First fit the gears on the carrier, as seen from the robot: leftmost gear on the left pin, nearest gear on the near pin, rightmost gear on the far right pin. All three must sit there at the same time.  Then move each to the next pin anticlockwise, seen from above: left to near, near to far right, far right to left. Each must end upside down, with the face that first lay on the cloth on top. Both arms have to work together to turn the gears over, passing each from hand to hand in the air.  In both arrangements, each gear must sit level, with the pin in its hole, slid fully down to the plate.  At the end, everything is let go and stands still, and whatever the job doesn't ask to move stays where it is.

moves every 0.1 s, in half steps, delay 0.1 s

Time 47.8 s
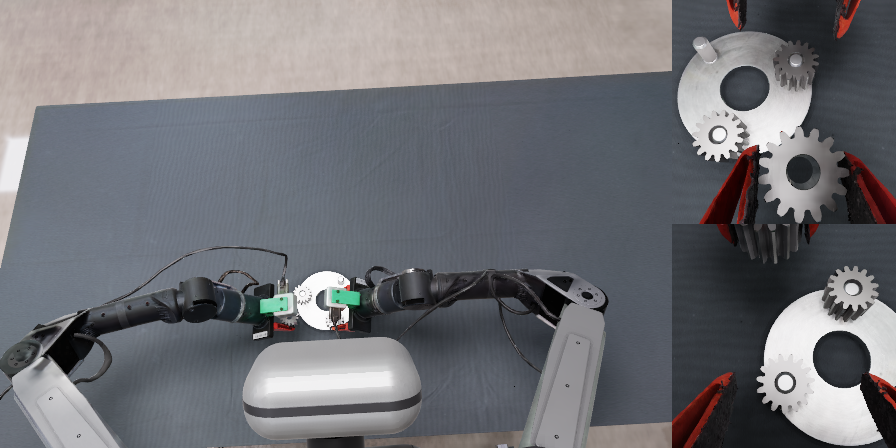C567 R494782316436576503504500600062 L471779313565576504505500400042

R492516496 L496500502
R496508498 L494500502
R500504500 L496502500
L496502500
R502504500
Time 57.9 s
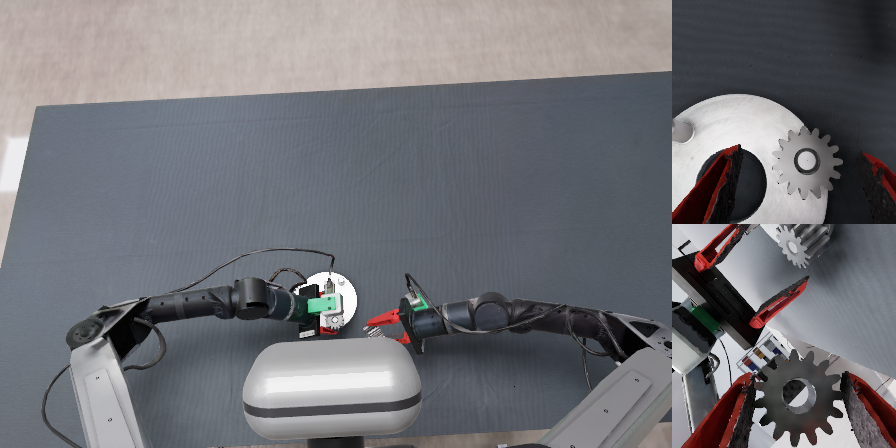C567 R513769302410543491539570440042 L493785315565576504504502400062

L495458474548538495500
L500468462562548493500
L505472454567552492500
L505478446565552490500
L505476446565552490500
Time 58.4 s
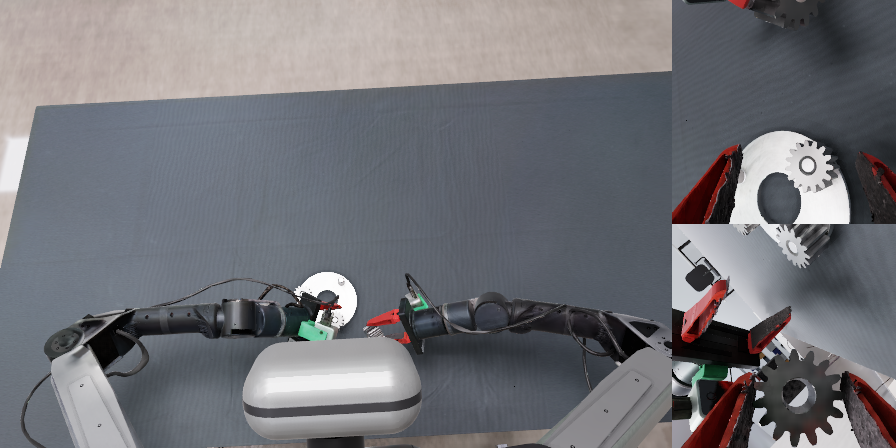C567 R513769302410543491539570440042 L493775309572568514468551420062

L503478446565552492500
L503478448565552492500
L503478450565552492500
L505478450563550491500
L509478452563550491500
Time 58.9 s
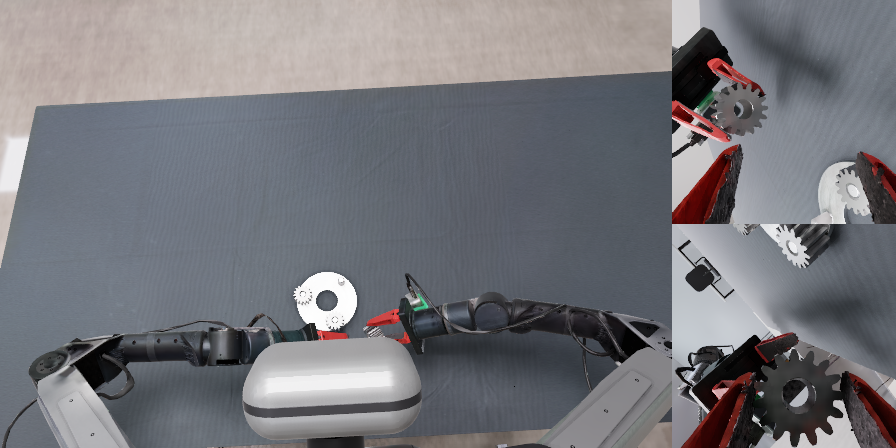C567 R513769302410543491539570440042 L495770297584553513448585487062

L522484469553544491500
L535492488542536492500
L551502511534528494500
L563504522528524496500
L555502519518516495500
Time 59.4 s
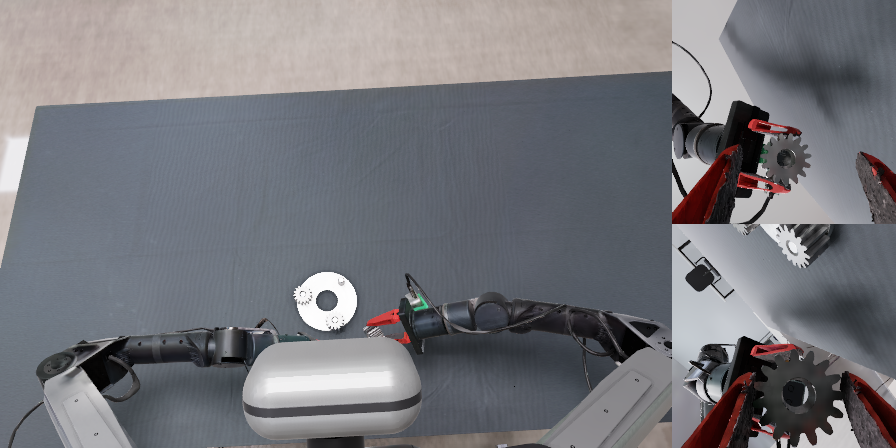C567 R513769302410543491539570440042 L500768293589545506456581538062

L541496512512510497500
L520496505506506498500
L508496502
hold
hold
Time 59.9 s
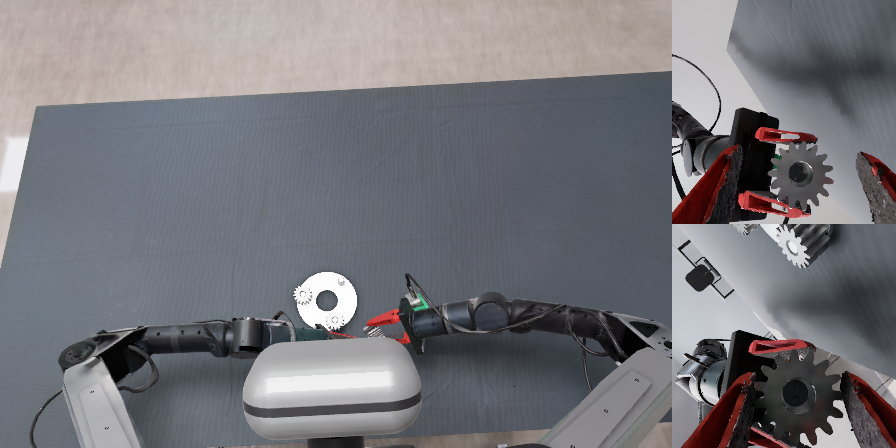C567 R513769302410543491539570440042 L508769296590544502461578550062

hold
L510498509
L515500513
L527500522
L535500526
L531498520
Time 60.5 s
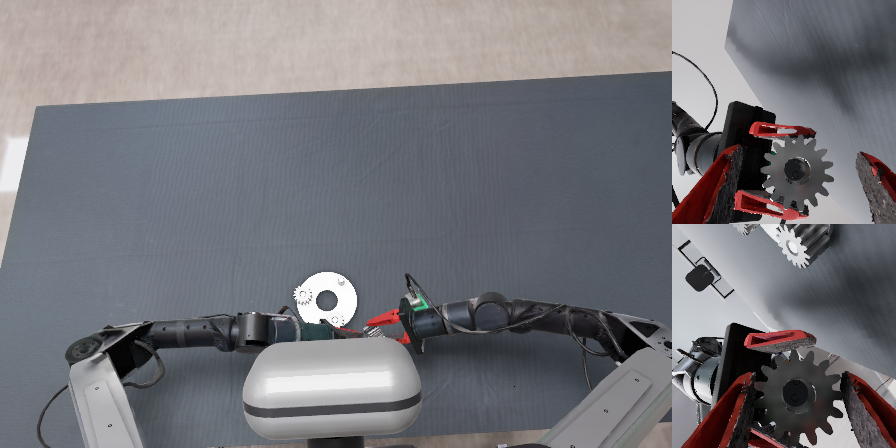C567 R513769302410543491539570440042 L511769300590544502461578549062

L523498511
L512498505500500498464
L506498502500500498464
L502500500500500498478
L500500500500500500486
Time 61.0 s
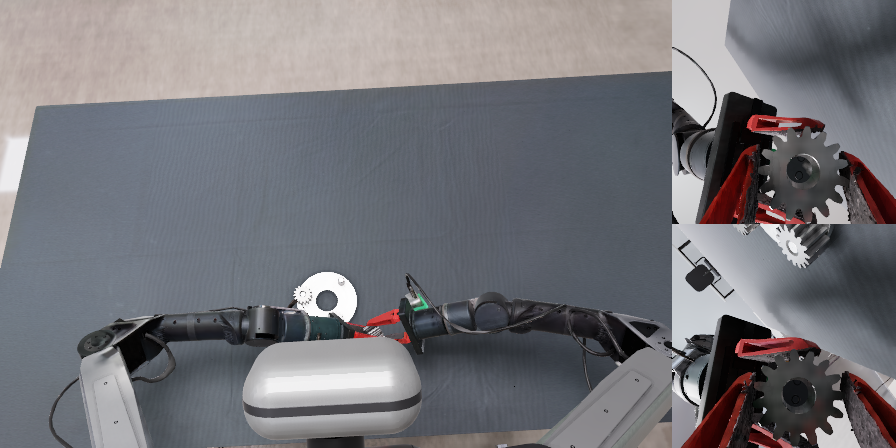C567 R513769302410543491539570440042 L515769302590543502462578550042

L500500500498500500486
L500500498498500500486
hold
hold
R500498500500500500522
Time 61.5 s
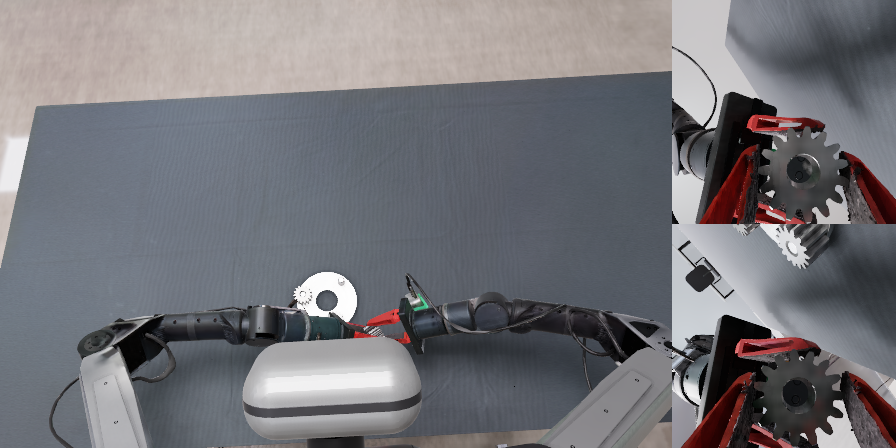C567 R513769302410543491539570440042 L515769302590543502462578550042

R500498498500500500522
R500500498500498500516
L502496498
hold
hold
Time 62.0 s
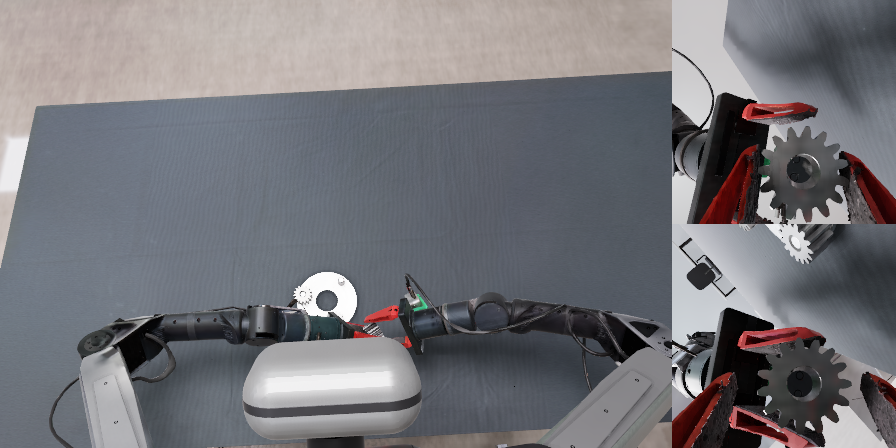C567 R513768302410542491539570440062 L514769302590544502461578550042

hold
R512500505
R520498509
R545490519 L498500508490494501490
R565484524 L491502516482486505490
R587468519 L480508537461474514490
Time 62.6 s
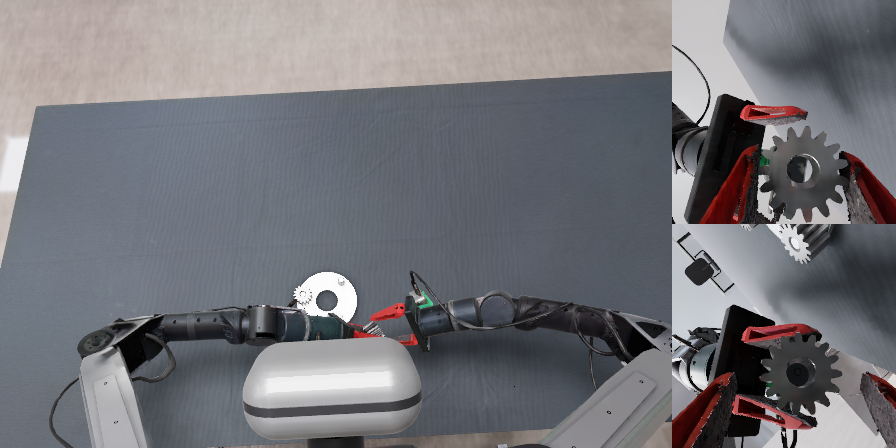C567 R516767303410542489539571441062 L514769302590543502460580546042

R600452510 L471512554445464521490
R588456505502506498500 L466512566439458525490
R568464502502506498500 L466512570437456524490
R536480498 L470510566435454524490
R514492501 L470510568435454524490
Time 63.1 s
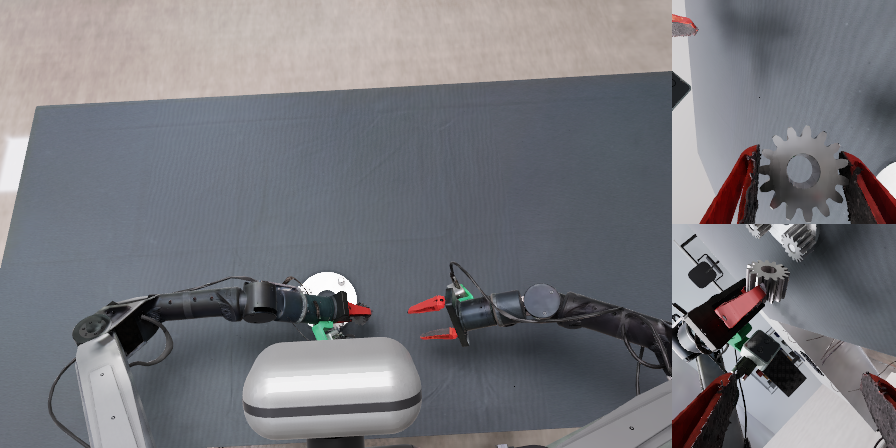C567 R534758304410542491539570440062 L507773314579561503441578478042

L470510568433456524490
L470510568433456524490
L470508568433456524490
L470508566431456524490
L479512557443462521490
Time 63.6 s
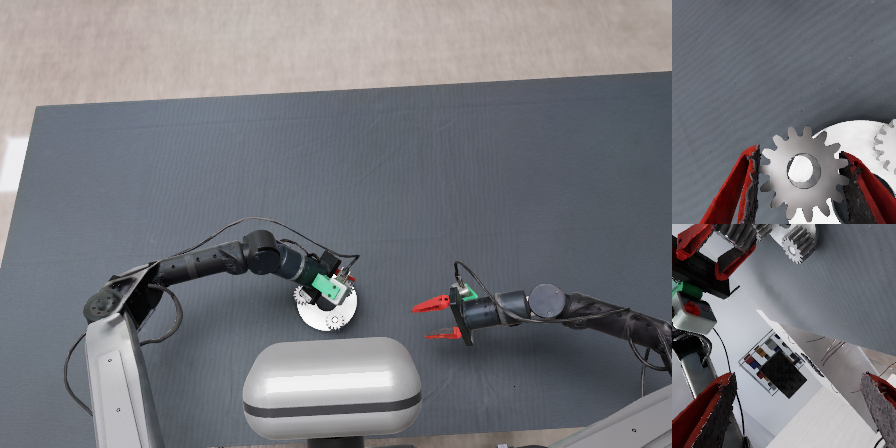C567 R536758305410543492539570440062 L498777330565575488451530418042

L487516545455470518490
L503524520471484510490
L514528507488494505490
L512524493
L509520488
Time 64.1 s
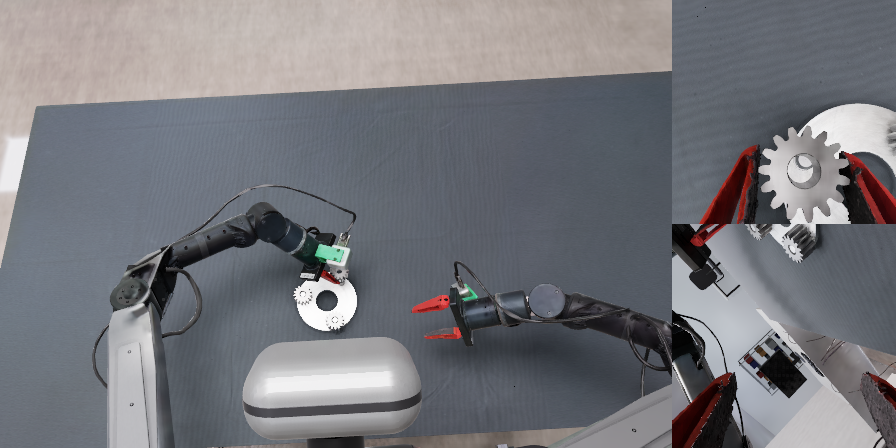C567 R535758304410542492539570440062 L497782338561577480467502406042

L500514494
L498504500
hold
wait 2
L496504500
L492508502
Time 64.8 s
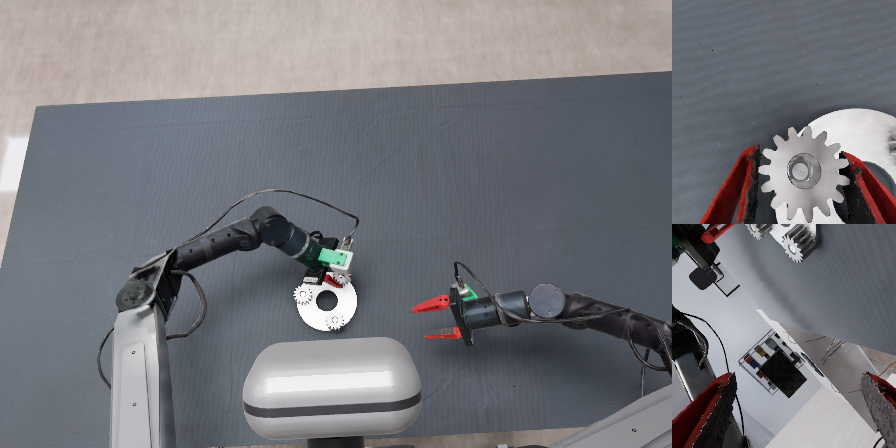C567 R535758304410542492539570440062 L498784337561577479467500406042

L496512500
L500514496
L502514496
L500514498
L500508500
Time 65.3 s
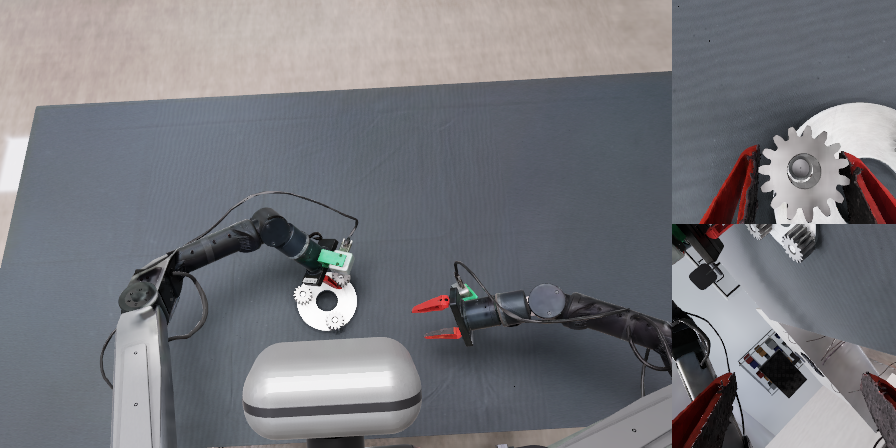C567 R535758304410542492539570440062 L497787337561577479467500406042

L500504500
hold
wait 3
L498506500
L498510500
L500522500
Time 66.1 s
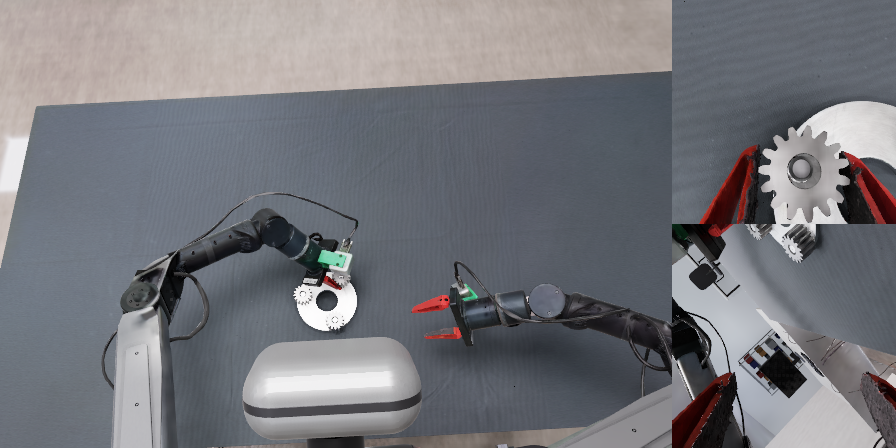C567 R535758304410542492539570440062 L497787337561577478466500406042

L500530500
L500534500
L500522500
L500506500500500500522
L502502498500500500522
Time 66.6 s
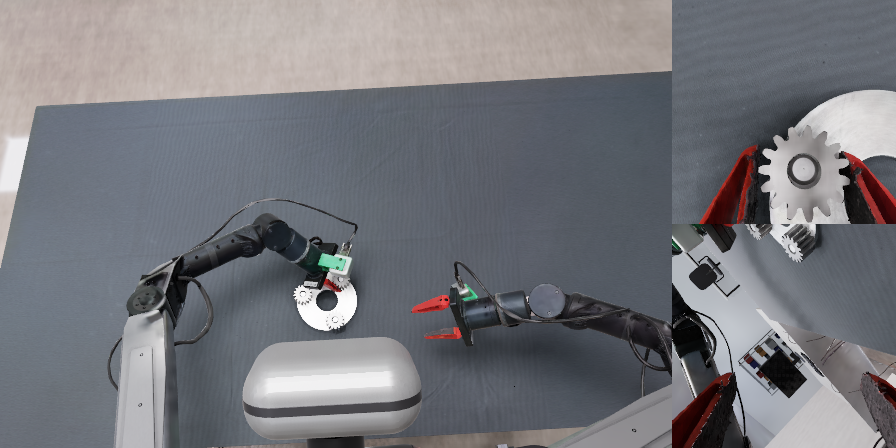C567 R535758304410542492539570440062 L497793337561577479467500406044

L500500498500500500515
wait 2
L496502498
L496502498
L496494500
L496486504
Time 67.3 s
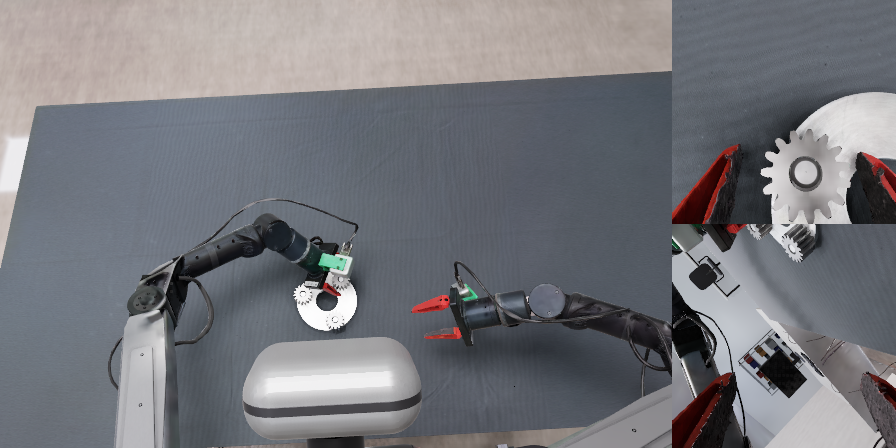C567 R535758304410542492539570440062 L498793337561576479467501406062

L485468509
L477452515500496500500
L451448513500482502500
L427450508500470502500
L400462498502458502500
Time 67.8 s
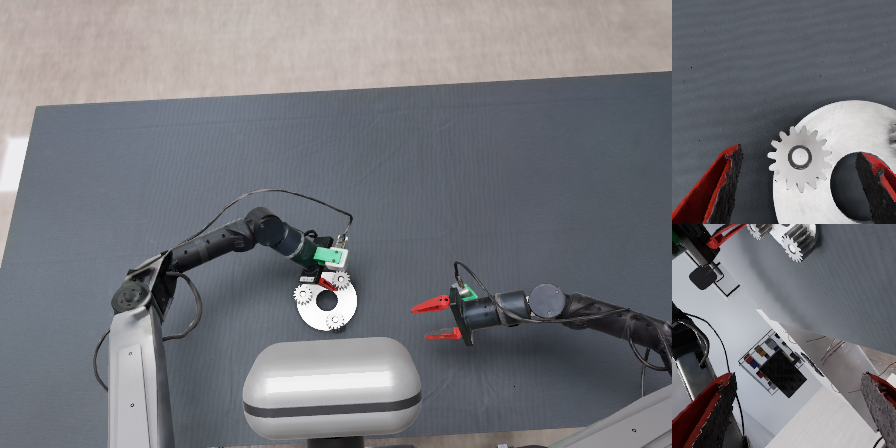C567 R535758304410542492539570440062 L494783337563576482474499404062

L384472494504450502500
L402482491502462502500
L428490494502474500500
L466496498502486500500
L488498495
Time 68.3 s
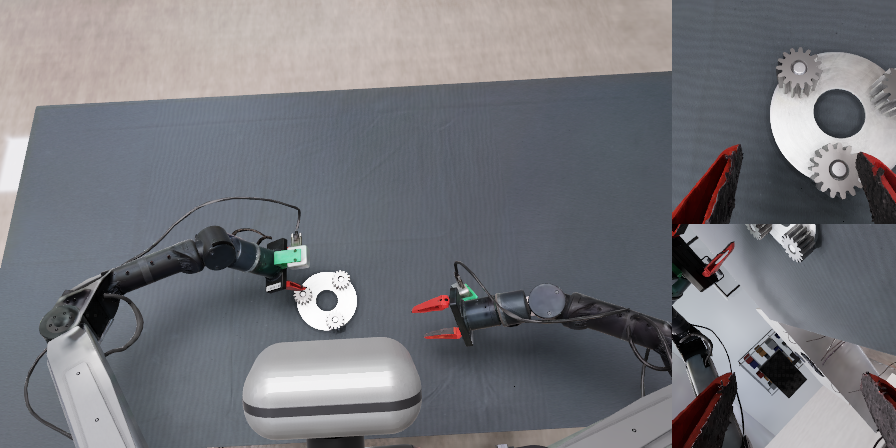C567 R535758304410542492539570440062 L475778337564577503505500400062

hold
hold
hold
hold
hold
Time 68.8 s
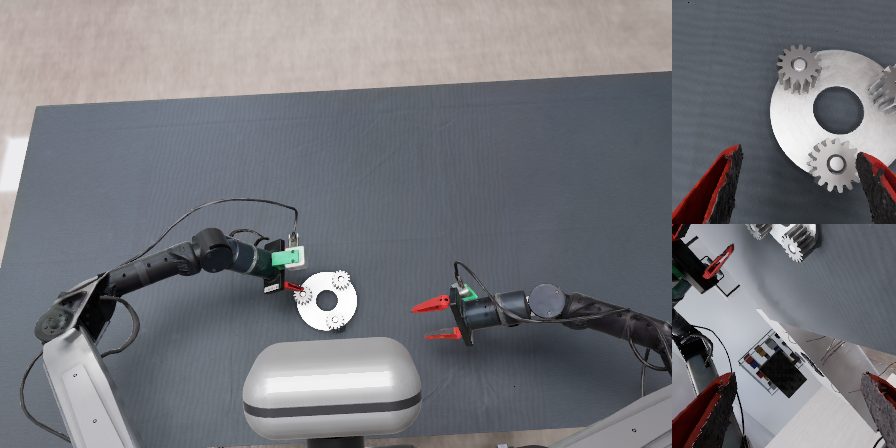C567 R535758304410542492539570440062 L475777336564577504506501400062

hold
hold
hold
hold
hold
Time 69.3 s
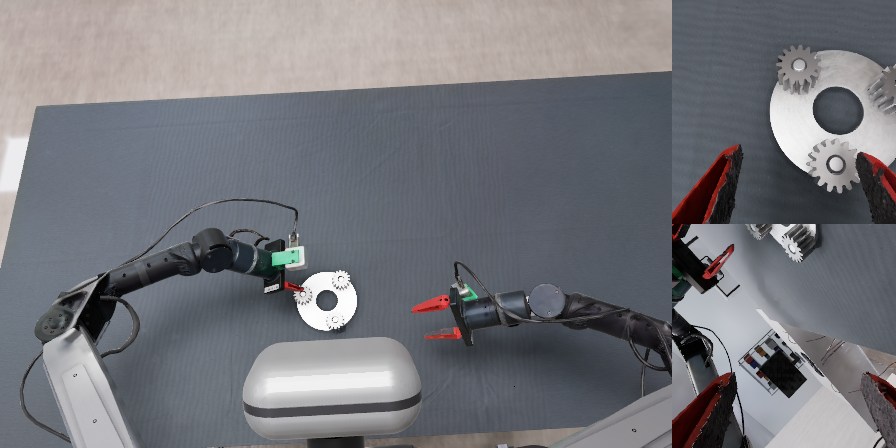C567 R535758304410542492539570440062 L475777336564577504506501400062

hold
hold
hold
hold
hold
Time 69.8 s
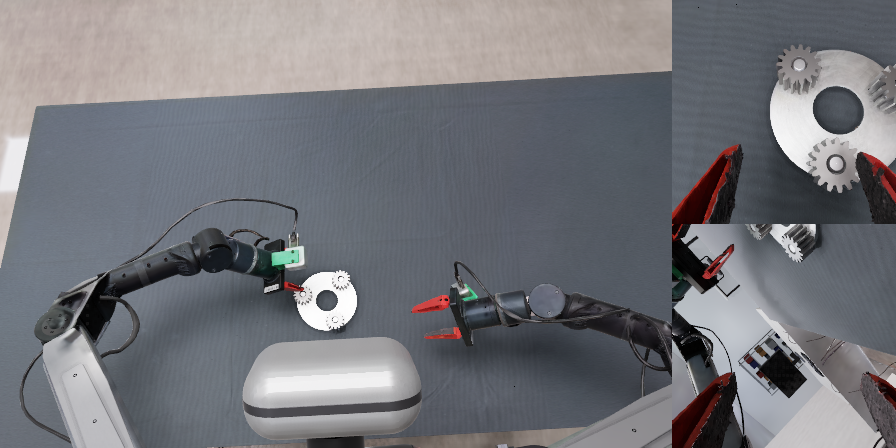C567 R535758304410542492539570440062 L475777336564577504506501400062

done
